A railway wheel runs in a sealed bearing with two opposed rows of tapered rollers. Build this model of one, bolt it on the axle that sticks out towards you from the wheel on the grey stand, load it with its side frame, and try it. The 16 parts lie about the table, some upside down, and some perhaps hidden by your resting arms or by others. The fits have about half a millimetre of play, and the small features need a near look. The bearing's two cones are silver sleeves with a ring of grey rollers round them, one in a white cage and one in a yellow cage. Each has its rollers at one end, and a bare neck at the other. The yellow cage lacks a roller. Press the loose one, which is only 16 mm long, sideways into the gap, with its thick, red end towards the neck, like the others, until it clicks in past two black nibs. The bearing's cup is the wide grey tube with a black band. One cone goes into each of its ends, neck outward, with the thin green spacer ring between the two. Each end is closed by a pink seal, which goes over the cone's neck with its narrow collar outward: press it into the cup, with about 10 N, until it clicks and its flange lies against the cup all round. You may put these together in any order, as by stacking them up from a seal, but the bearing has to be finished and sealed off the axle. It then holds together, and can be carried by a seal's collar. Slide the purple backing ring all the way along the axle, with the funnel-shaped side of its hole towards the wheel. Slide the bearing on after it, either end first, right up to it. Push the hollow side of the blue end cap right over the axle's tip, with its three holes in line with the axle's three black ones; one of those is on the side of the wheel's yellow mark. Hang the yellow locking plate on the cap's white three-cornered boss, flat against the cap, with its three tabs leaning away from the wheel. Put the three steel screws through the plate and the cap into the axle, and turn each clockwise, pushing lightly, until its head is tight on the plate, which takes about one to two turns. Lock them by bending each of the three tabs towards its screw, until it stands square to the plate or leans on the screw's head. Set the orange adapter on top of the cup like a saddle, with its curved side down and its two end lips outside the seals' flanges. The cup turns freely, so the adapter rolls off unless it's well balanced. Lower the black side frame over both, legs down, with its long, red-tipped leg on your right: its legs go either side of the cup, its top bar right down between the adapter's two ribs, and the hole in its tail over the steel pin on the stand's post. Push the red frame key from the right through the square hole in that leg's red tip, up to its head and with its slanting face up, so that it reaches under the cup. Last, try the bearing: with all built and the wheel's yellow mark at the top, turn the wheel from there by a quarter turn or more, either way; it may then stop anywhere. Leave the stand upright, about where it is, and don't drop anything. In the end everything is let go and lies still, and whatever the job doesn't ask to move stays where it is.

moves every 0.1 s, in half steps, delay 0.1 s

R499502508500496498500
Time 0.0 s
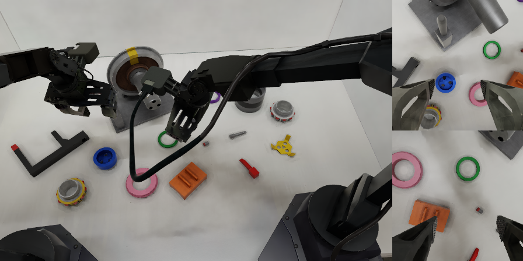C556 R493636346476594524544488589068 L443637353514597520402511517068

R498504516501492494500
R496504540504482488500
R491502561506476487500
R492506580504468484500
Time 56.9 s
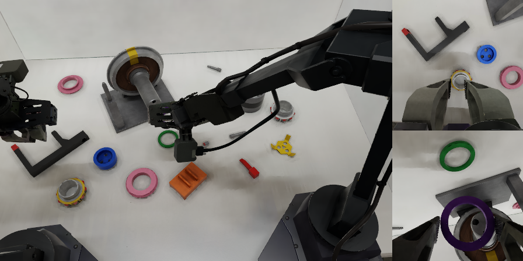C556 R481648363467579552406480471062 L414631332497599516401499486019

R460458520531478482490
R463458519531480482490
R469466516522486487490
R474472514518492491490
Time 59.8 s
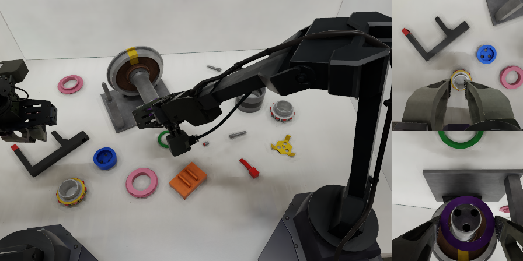C556 R473650369470575559411499455062 L414631332497599516401499486019

R495514507496500499490
R497508506
R497504506
R497502506
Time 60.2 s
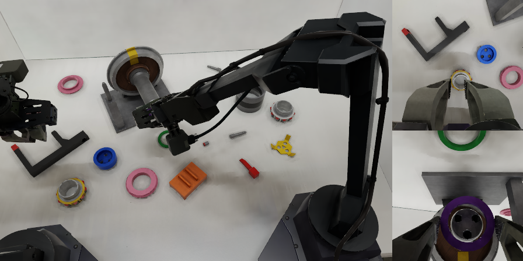C556 R473651370470576558411500455062 L414631332497599516401499486019

R495500503
hold
hold
hold
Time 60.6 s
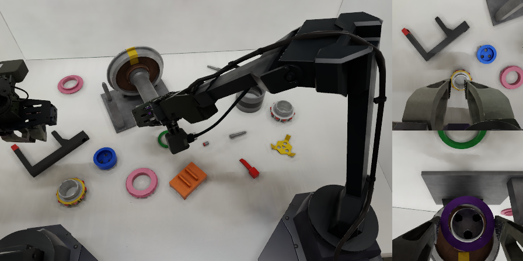C556 R472651371470576558411499455062 L414631332497599516401499486019

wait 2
R498500500
R495500505502500500490
R493500509
R492500513
R494502515
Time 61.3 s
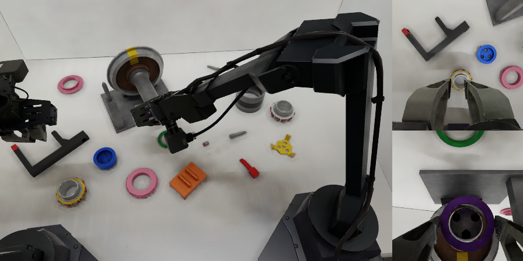C556 R471651372470575558411499454062 L414631332497599516401499486019

R496500514
R498500510
R497500506
R497500504
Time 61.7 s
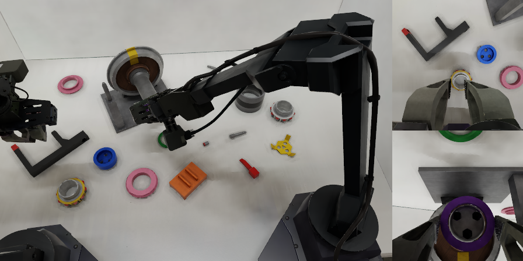C556 R470652374470575558411499455062 L414631332497599516401499486019

hold
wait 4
R497500506
R497500510
R490498523
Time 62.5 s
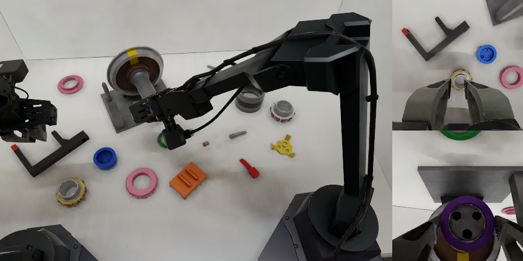C556 R470652374470575558411499455062 L414631332497599516401499486019

R485498532
R478498541
R475496547
R474498551
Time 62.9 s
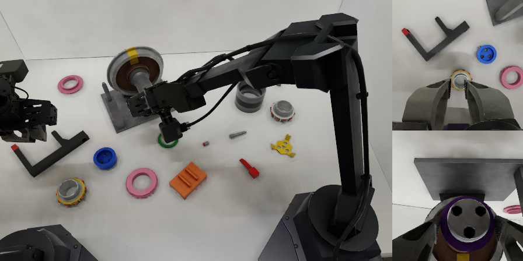C556 R467652380470576558411500454062 L414631332497599516401499486019

R474496551
R474496549
R475496545
R483498532
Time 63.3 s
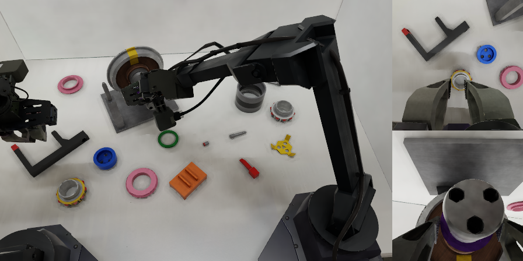C556 R463652389470576558411500454062 L414631332497599516401499486019

R486496526
R487498522502502502490
R489496521
R489496519
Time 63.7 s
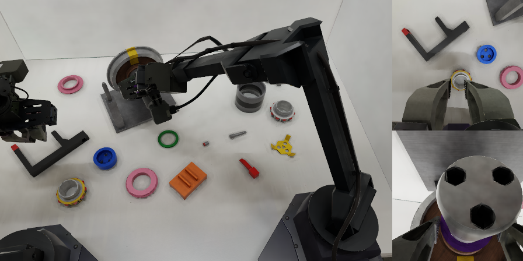C556 R460652394470575558411499455062 L414631332497599516401499486019

R493496509
R495498509
R492496511
R490496513
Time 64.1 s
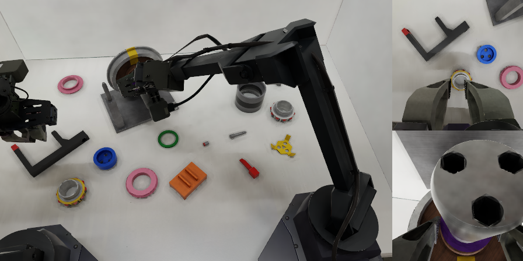C556 R459652396470575559411499455062 L414631332497599516401499486019

R494498511
R495496507
R497496506
R495496503
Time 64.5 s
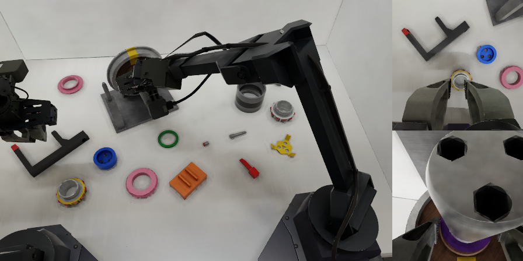C556 R458652397470575558411499455062 L414631332497599516401499486019

R497496504
R495496503
R498496502
R498496502
R497496504
R497496504
R498496502
R498496502
R498496502
R498496502
R497494504
R498496502
R498496502500498502514
R497496504500500502507
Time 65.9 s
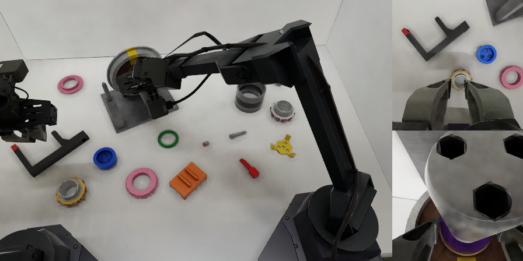C556 R458652398470576558411499455062 L414631332497599516401499486019

R497498504502500500506
R501498504
hold
hold
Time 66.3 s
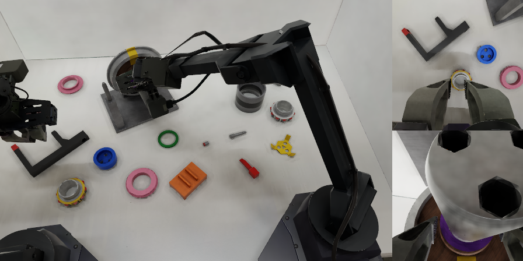C556 R458652398470575559411500455067 L414631332497599516401499486019

R504492484
R512486474
R518480462
R514470460
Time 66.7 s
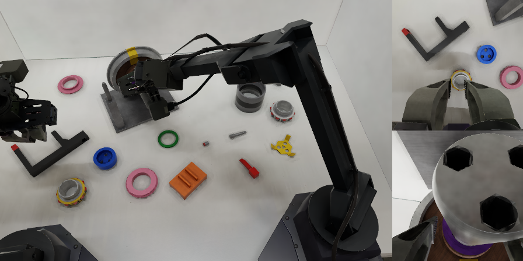C556 R459652396471575559410499456068 L414631332497599516401499486019

R514472464
R513474468
R510480471500498500500
R505484479
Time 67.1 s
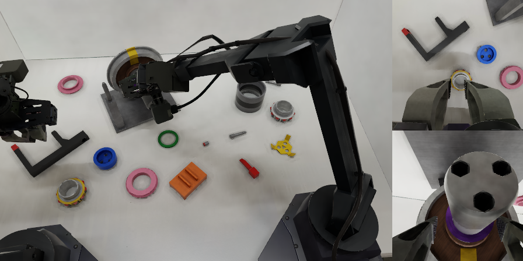C556 R462649392471575559410500456068 L414631332497599516401499486019

R503484480
R504484476
R504484474
R504486474
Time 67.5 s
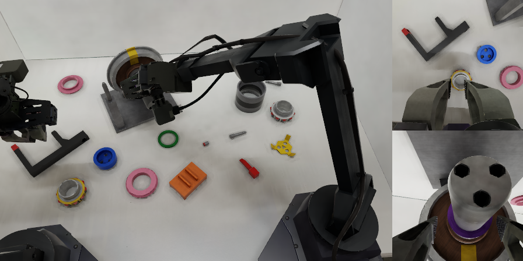C556 R463648390471575559410499456068 L414631332497599516401499486019

R503488480
R502490484
R500492486
R500490490
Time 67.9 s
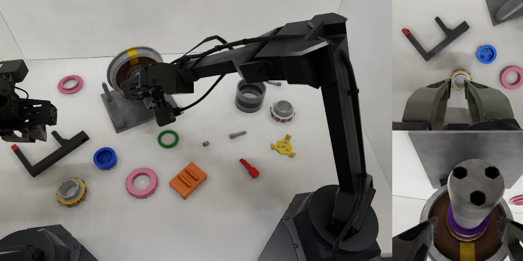C556 R464647388471575559410499456068 L414631332497599516401499486019

R500492490
R500492490
R499494492
R499498494
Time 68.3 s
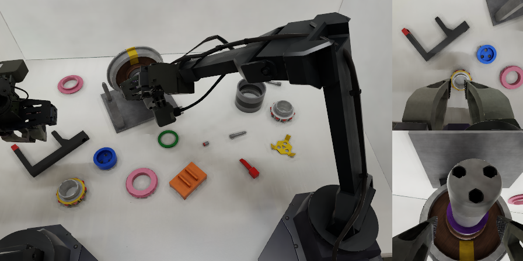C556 R464646388470575559410499455068 L414631332497599516401499486019

R498498498
hold
hold
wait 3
R507496497497504504465 L505518491494502499540
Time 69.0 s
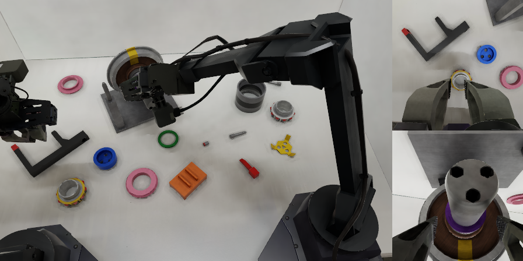C556 R464646387470575559411499455068 L414631332497599516401499486019

R513492494495506505465 L509534481490502498540
R522488487493512507478 L512560472484504498532
R530486486491518509500 L517574468484504498513
R535484485490520511500 L515580466484504498500
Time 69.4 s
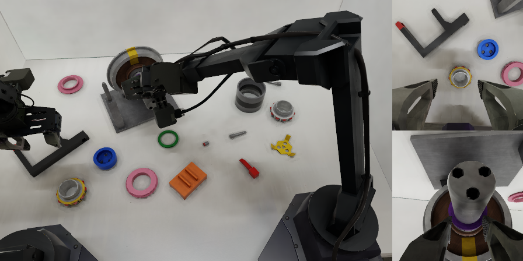C556 R466644385470576558409495459033 L415637329498599511401500487062

R541486482488522510500 L514582464486504498500
R546486479486524510500 L512582461486504498500
R548486479486526510500 L512580461488504498500
R557486474484532514500 L512568461490502498500
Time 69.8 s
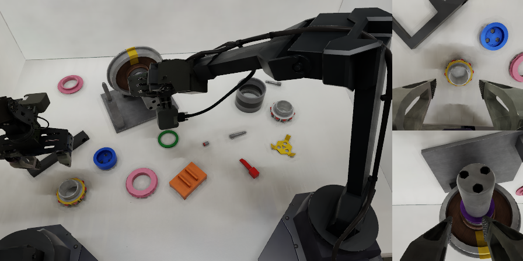C556 R473640381473578557404485474033 L417652323500600502401500489064

R567486470481536515500 L509554465492502499500
R570490464481538515500 L508534475494502499500
R572492464479540515500 L505518483
R563502469479540515500 L504508488
